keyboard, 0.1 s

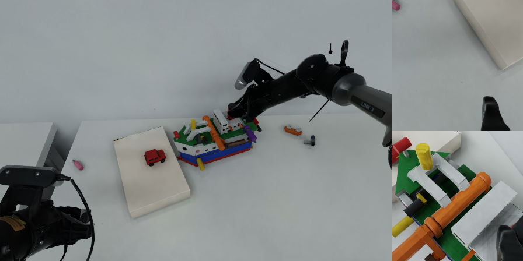R 91 438 484, -64 70 31, 43 0 90, 22. L -226 410 186, 7 79 60, 99 0 -12, 33. Camera 585, -2 73 68, 100 3 0

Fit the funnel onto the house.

R> z15
